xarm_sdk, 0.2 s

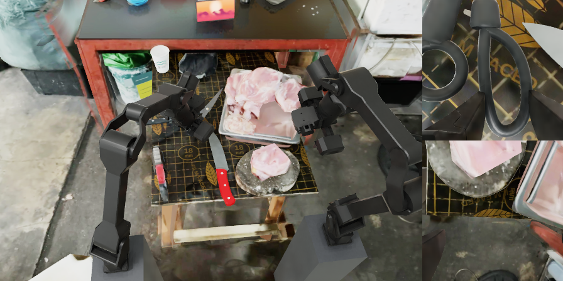R 225 -254 213, 24 6 -97, 96 11 24, 85. L 402 69 46, 22 -22 -95, -71 -71 0, 26. Camera -313 87 941, 59 -7 -80, -12 -99 0
right.set_servo_cartesian([225.0, -254.0, 213.2, 165.9, -1.7, 97.0])
right.set_gripper_position(841)
left.set_servo_cartesian([402.1, 68.5, 45.6, -180.0, -18.4, -44.9])
left.set_gripper_position(259)

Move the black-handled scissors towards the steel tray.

right.set_servo_cartesian([225.0, -253.9, 213.3, 165.8, -1.7, 97.0])
right.set_gripper_position(839)
left.set_servo_cartesian([400.3, 48.3, 41.5, -180.3, -19.1, -39.8])
left.set_gripper_position(0)
